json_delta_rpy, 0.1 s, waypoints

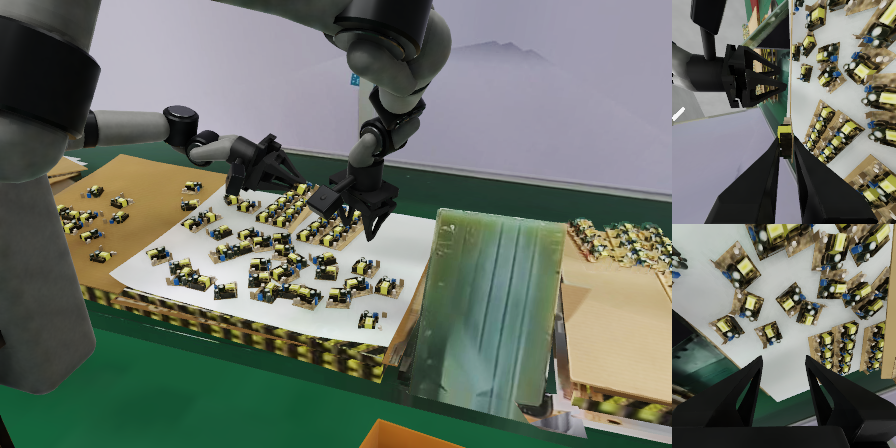R 415 -296 85, 10 10 -99, 45 88 13, 52. L 464 -166 127, 4 -91 -42, -2 42 -91, 16. Camera -343 -499 522, 83 27 -48, 31 -95 0

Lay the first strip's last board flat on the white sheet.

{"right": {"position": {"x": 2.9, "y": 5.3, "z": 12.7}, "rotation": {"roll": 2.1, "pitch": 2.1, "yaw": -3.9}, "grip": 0.60}, "left": {"position": {"x": 0.7, "y": 2.3, "z": -2.1}, "rotation": {"roll": 0.4, "pitch": 0.1, "yaw": 0.3}, "grip": 0.00}}
